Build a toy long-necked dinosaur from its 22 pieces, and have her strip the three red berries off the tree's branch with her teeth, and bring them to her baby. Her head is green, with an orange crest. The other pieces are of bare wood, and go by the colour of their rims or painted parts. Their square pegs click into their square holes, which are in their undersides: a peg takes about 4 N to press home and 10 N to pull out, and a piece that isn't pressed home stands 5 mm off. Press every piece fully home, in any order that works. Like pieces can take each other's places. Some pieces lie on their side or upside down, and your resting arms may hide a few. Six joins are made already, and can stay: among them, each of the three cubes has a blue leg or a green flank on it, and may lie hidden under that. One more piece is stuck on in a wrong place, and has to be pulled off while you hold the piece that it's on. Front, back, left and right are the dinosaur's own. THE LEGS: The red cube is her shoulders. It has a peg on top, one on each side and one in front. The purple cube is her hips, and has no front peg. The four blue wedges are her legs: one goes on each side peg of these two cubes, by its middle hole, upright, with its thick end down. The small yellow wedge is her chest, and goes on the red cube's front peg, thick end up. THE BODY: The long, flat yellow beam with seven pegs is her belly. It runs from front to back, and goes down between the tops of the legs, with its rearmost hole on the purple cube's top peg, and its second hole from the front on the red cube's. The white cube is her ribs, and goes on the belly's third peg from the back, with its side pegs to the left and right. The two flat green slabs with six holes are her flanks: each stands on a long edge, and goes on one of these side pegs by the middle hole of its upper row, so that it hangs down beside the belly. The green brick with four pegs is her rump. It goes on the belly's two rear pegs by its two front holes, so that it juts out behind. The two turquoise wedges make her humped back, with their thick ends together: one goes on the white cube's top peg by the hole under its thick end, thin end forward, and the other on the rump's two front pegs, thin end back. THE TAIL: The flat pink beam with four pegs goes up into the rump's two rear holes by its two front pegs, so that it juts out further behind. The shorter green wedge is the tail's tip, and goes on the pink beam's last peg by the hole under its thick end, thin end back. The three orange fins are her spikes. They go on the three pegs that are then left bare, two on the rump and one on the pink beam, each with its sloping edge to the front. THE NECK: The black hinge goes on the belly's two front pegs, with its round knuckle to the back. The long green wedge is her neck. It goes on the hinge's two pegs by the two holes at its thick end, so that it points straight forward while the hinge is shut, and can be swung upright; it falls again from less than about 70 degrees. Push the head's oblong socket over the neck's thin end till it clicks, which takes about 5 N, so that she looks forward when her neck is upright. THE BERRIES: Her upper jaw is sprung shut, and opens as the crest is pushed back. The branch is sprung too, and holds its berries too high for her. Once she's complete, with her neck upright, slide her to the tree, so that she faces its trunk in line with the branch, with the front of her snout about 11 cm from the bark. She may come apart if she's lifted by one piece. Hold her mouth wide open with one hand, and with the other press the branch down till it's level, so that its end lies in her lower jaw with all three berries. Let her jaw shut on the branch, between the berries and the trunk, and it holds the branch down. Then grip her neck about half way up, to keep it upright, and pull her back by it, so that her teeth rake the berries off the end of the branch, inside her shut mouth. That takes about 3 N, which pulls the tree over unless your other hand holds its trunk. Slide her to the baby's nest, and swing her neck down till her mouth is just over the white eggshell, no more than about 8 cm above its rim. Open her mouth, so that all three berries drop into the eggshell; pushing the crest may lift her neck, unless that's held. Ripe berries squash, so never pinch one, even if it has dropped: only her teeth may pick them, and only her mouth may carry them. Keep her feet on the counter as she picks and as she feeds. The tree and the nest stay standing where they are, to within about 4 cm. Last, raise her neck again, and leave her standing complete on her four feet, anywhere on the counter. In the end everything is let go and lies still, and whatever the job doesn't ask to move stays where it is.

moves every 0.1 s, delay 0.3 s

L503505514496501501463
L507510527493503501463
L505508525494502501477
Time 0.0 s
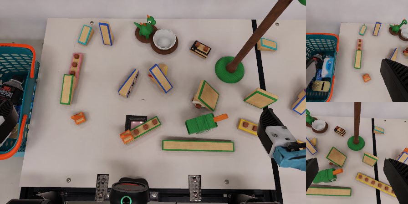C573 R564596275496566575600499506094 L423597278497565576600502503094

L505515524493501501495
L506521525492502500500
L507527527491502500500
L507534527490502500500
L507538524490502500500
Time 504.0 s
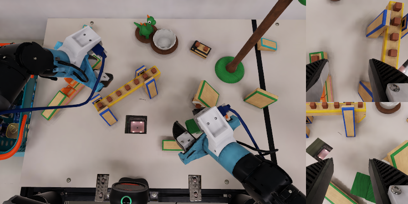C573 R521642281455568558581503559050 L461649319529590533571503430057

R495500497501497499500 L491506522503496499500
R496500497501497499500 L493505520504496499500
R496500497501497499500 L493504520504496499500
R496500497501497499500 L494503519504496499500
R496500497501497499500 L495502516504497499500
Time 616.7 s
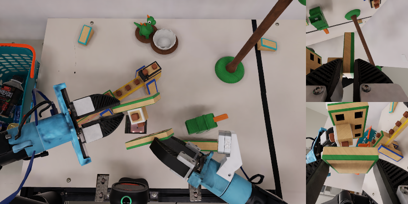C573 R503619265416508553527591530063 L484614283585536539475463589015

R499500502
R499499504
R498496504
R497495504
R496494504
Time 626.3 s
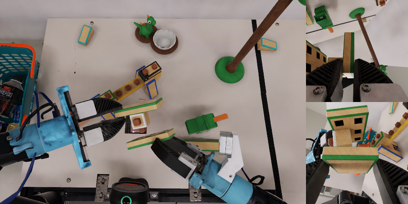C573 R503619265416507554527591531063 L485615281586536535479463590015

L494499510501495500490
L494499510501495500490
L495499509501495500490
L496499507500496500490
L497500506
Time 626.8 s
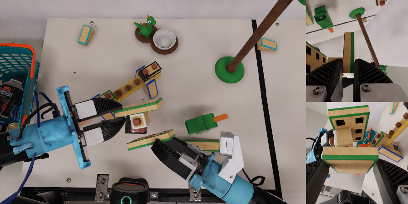C573 R504619264416507553527591532063 L485615281586536535479463590015

L498500504
L498500504
L498500504
L498500504
L498500503
L498500503
L498500504
L498500504
L498500504
L498500503
R498499500 L498500503
R497498500500502500490 L499500503
R497498502 L499500503
R498497506 L499500502
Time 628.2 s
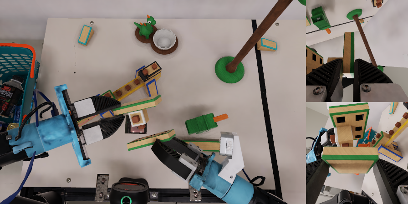C573 R503619264415507553527591532063 L484614282585536537477463590015

R498495508
R496495508 L499500502
R496496508 L499500502
R496496508
R496496508
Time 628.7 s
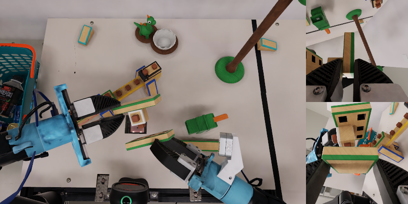C573 R503618265416507554528591531063 L484614282585536538476463590015

R497496507
R497495506
R497495505
R496496507
R496497508
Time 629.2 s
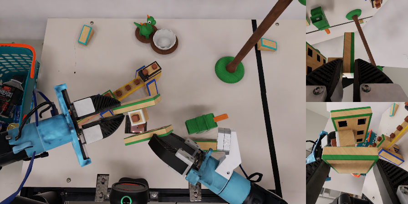C573 R502618267416507554528591531063 L484614282585536538476463590015

R496499507
R496501504
R496502503
R496503503
R497505502
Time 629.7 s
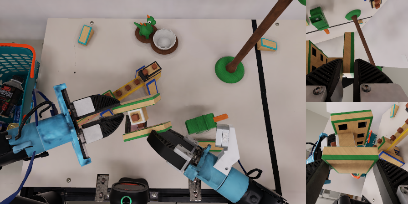C573 R501618269416507554528591532063 L484614283585536538475463589015

R497506502
R497507502
R497508502
R497508501
R497507501
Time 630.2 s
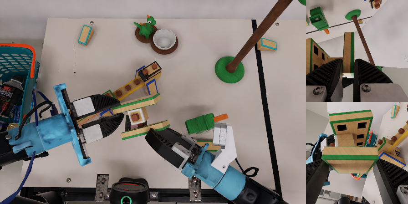C573 R500619270417506555527591532063 L484614283585536539475463589015

R498505501
R499504501
R499504501
R499503501
R499503501502500501490
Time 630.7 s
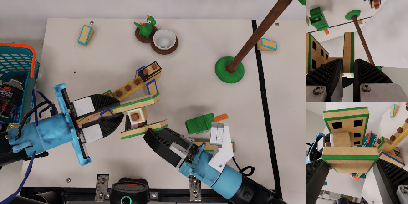C573 R500620270417506555527591532063 L484614283585536539475463589015

R499504502505499502490
R499502503508499503490
R500500503510499503490
R501498502512499503490
R501497502512500503490
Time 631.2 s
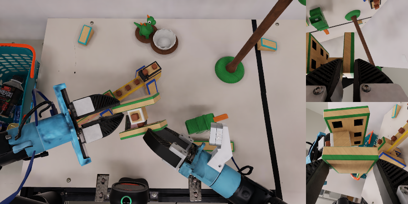C573 R499621270416501554525590537063 L484614283585536539475463589015

R501497501508500503490
R501498501504500502490
hold
R501502502
R500502501
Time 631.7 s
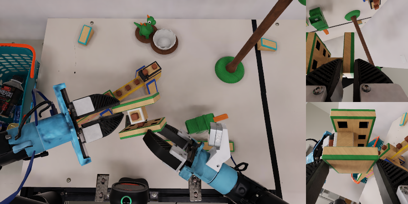C573 R499620270416493553522586547063 L484614283585536539474463589015

R500502501
R501502501
R500502501
R500502501
R501502501
R501502501
R500502501
R500502501
R501502501
R500502501
R501503496
R503503492
R506502488496500499490
R508500488493501498490
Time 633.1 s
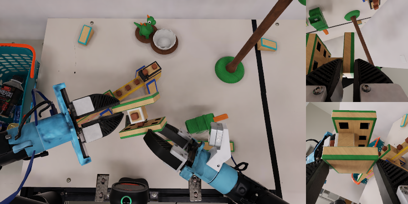C573 R499620270416493553522585547063 L484614283585536539474463589015

R508503489491501496490
R505504494492501497490
R504501496494501498490
R504499495494501498490
R504498494494501498490
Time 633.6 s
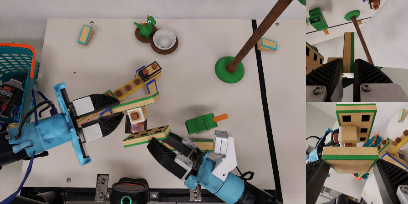C573 R502620266416499554524588540063 L484614283585536539474463589015

R504498494494501498490
R504499494494501498490
R503499496496500498490
R501499499
hold
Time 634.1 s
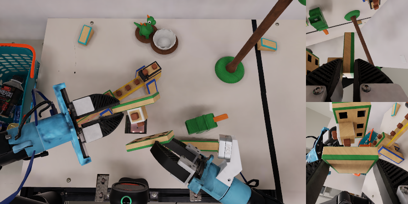C573 R503620263416505554527591533063 L484614283585536539474463589015

R500498501
R500497501
R500497501
R500497501
R500497501
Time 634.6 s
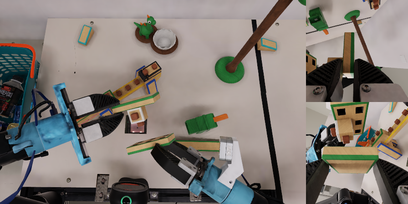C573 R503620262416508554528591531063 L484614283585536539474463589015

R500497501
R500498501
R500498501
R500498501
R500498501
R500498501
R500498501
R500498501
R500498501
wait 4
R500500502500499500490
R500500504499498501490
R499500505
R497500503499497500490
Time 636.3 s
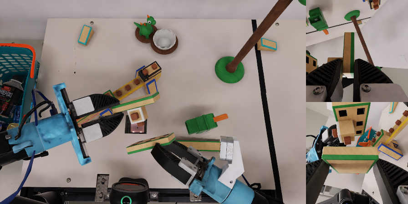C573 R504619263416507554528591531063 L484614283585536539474463589015

R496500503
R496501504
R496501505
R495499505
R495498505
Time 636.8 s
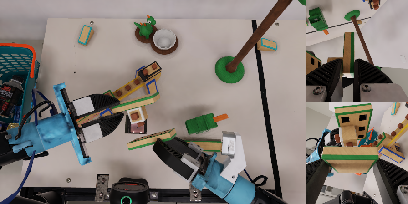C573 R504618265415506553526591532063 L484614283585536539474463589015

R495499505
R495499505
R495499504
R495499504
R495499505
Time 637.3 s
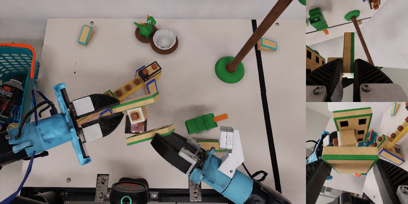C573 R503618267415506553526591532063 L484614283585536539474463589015

R496499505
R496499504
R497499503
R497499503
R496500504
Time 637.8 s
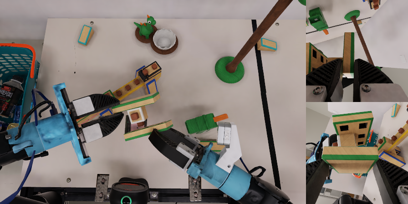C573 R502617269415506553526591532063 L484614283585536539474463589015

R495500505
R495502504
R496503503
R496504502
R496505502 L501500498
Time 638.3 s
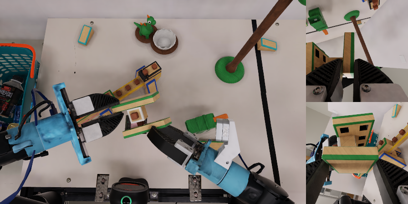C573 R501617271415506552527591533063 L484614284584536540474463589015

R496506501 L501500498
R497507501 L502500497
R497509501 L502500496
R497510501 L502500496
R497509501 L502500496
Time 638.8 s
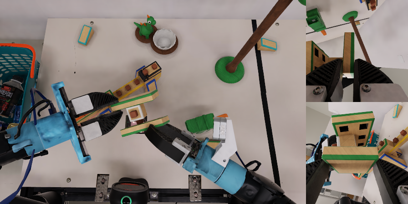C573 R500617271415505552526591533063 L483614284584536541473462589015

R497509501 L502500496
R498507501 L502501496
R499506500 L502501497
R499506500 L502500497
R499506500 L502500497
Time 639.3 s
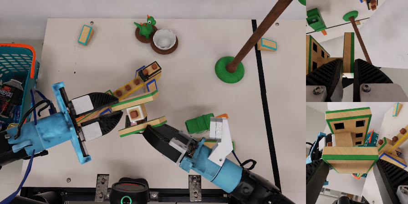C573 R499619272415505552526591533063 L483614284584536541473462589015

R499505501502500501490 L502500497
R499506502505500502490 L502501497
R500504502508500503490 L502501497
R501502502509500503490 L502500496
R501501502510500502490 L502500496
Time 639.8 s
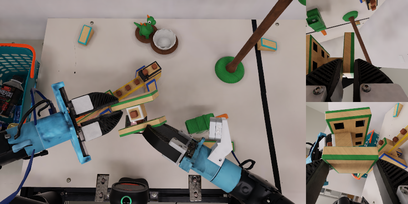C573 R499619272415503552525590535063 L483614284584536541473462589015

R501500503510500502490 L502500496
R501501503507500502490 L503500496
R501502502503500501490 L503500496
R501502502 L503500496
R502502502 L503501496
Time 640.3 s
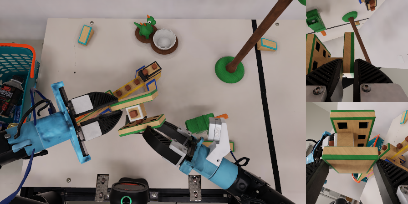C573 R498620272414494551521586547063 L483614285584536541473462588015

R501502502 L503501496
R501502502 L503501496
R501502502 L503501496
R501502502 L502501496
R501502502 L502501496
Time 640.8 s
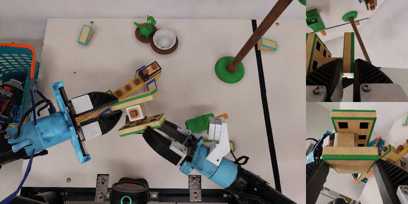C573 R498620272414493550521585548063 L483614284584536541473461588015

R501502502 L503501496
R501502502 L502501496
R501502502 L502501496
R501502502 L503501496
R501502501 L503501496
R501502501 L502501496
R501502501 L502501496
R502502497 L502501496
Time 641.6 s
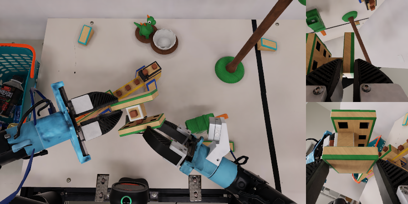C573 R498620272414493550521585548063 L483614284584536541473461588015

R503503492500500500490 L502501496
R506502488496500499490 L502501496
R507499485493500497490 L501501498
R507501485490500496490
R505502491492500497490 L497501505
R504501493493501498490 L496501506
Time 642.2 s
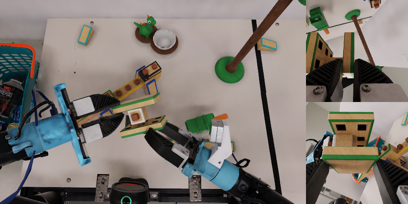C573 R500620270414495551522586546063 L485614282586536537477463590015

R504498492494500499490 L496501506
R504497491494500498490 L496501506
R504498491494500498490 L496501506
R504499490494500498490 L496501506
R503499492495500499490 L496501506
